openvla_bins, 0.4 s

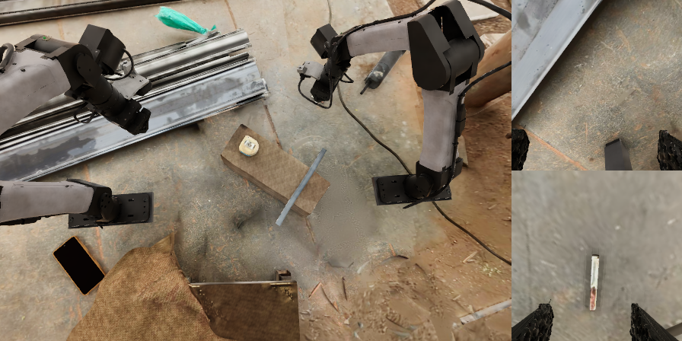R 225 -266 884, -4 23 97, 47 -85 22, 51. L -317 -125 647, -3 22 98, 88 47 -8, 83. Camera 828, 4 -24 -97

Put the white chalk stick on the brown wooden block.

128 128 129 128 128 129 141 128 128 128 127 128 128 230
